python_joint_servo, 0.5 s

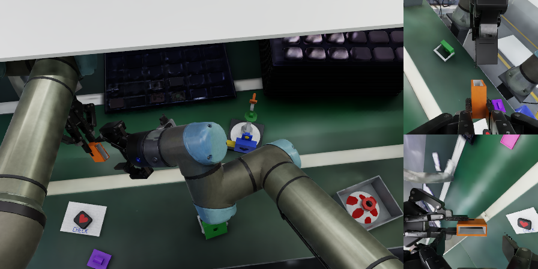R joints 109 -93 125 -161 -53 -100, 393 189 299, 27 73 -62, -61 -37 -70, 78. L joints 84 -74 83 -61 -115 -56, 430 242 272, -61 -36 -71, -74 57 35, 20. Camera 72 2 1024, 43 -5 -90, -11 -99 0
right.servo_j([1.901, -1.630, 2.180, -2.808, -0.923, -1.739])
right.gripper.move(0.078)
left.servo_j([1.470, -1.293, 1.457, -1.071, -2.003, -0.985])
left.gripper.move(0.020)

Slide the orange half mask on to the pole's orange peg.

right.servo_j([1.910, -1.587, 2.166, -2.842, -0.928, -1.730])
right.gripper.move(0.064)
left.gripper.move(0.009)
